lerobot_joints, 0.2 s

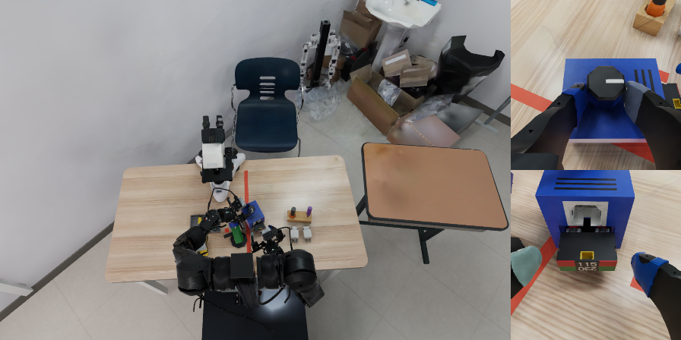R joints -8 15 -32 71 12 -7 25, 269 -56 48, 85 37 -38, 41 -91 1, 80. L joints -40 -20 66 47 -28 -31 -13, 358 -11 93, 36 -81 -47, -91 -41 0, 30. Camera -182 -38 1380, 51 0 -86, -4 -100 -2
{"right_j1.pos": -8.5, "right_j2.pos": 15.0, "right_j3.pos": -32.4, "right_j4.pos": 70.5, "right_j5.pos": 12.3, "right_j6.pos": -7.1, "right_j7.pos": 24.7, "right_grip.pos": 80, "left_j1.pos": -39.8, "left_j2.pos": -20.0, "left_j3.pos": 66.5, "left_j4.pos": 47.2, "left_j5.pos": -27.9, "left_j6.pos": -31.2, "left_j7.pos": -12.6, "left_grip.pos": 30}

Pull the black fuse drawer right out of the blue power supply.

{"right_j1.pos": -5.9, "right_j2.pos": 13.5, "right_j3.pos": -32.5, "right_j4.pos": 66.7, "right_j5.pos": 12.9, "right_j6.pos": -5.7, "right_j7.pos": 25.4, "right_grip.pos": 80, "left_j1.pos": -39.8, "left_j2.pos": -20.0, "left_j3.pos": 66.5, "left_j4.pos": 47.2, "left_j5.pos": -27.9, "left_j6.pos": -31.2, "left_j7.pos": -12.6, "left_grip.pos": 0}
